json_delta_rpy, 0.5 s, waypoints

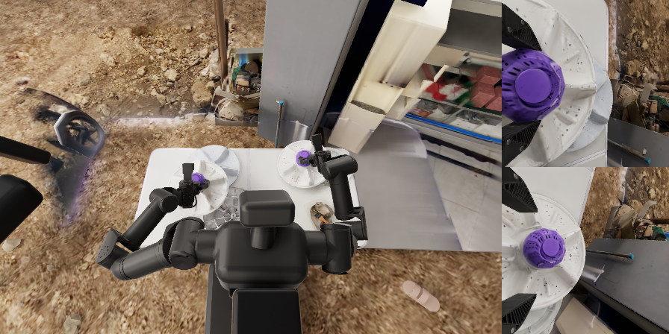R 556 -274 198, 64 6 -77, 25 -96 13, 108. L 396 308 165, 64 1 -77, 4 -100 1, 92. Camera -171 41 1383, 48 0 -88, 3 -100 2

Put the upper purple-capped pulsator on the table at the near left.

{"right": {"position": {"x": 36.6, "y": 17.3, "z": -38.1}, "rotation": {"roll": -2.8, "pitch": 3.7, "yaw": -0.3}}, "left": {"position": {"x": -86.4, "y": 155.3, "z": -16.6}, "rotation": {"roll": 0.8, "pitch": -0.5, "yaw": 11.5}, "grip": 0.47}}
